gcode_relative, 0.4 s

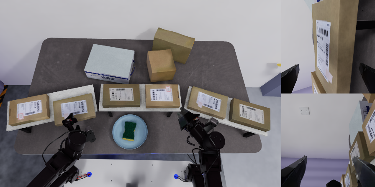R 254 -208 282, 81 59 1, 2 -2 -100, 71. L 239 286 164, 88 23 -41, -39 -12 -91, 91. Camera -13 0 1041, 42 -4 -91, 0 -100 4

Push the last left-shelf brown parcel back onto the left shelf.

T1 G91 G1 X0.0 Y0.0 Z0.0 A0.0 B0.0 C0.0 S71.5
T2 G91 G1 X37.4 Y10.3 Z21.4 A-0.5 B1.8 C0.0 S91.8
